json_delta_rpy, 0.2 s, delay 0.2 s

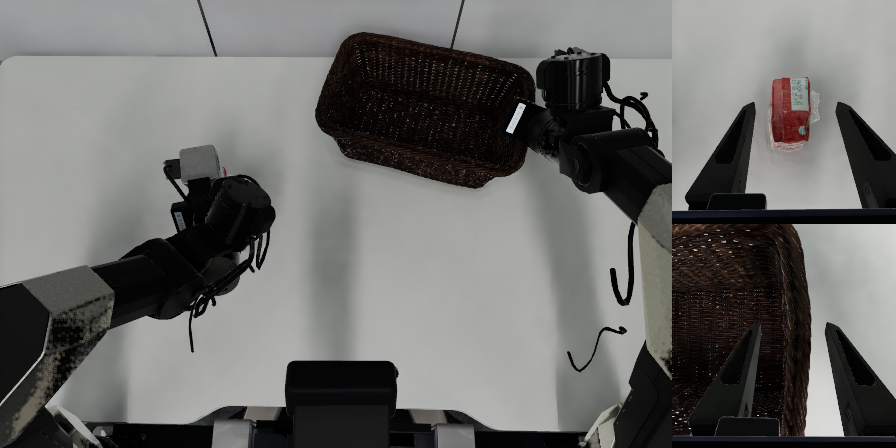R 462 -254 106, 67 4 -74, -24 -94 -26, 47. L 357 173 91, 81 16 -57, 20 -98 1, 60. Camera 1 -8 817, 39 2 -92, 2 -100 -2

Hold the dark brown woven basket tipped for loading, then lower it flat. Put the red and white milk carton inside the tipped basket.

{"right": {"position": {"x": 0.5, "y": -0.4, "z": -0.7}, "rotation": {"roll": -0.2, "pitch": 0.2, "yaw": 0.0}, "grip": 0.00}, "left": {"position": {"x": -0.2, "y": 0.2, "z": -0.6}, "rotation": {"roll": -0.1, "pitch": -0.2, "yaw": 0.2}, "grip": 0.14}}
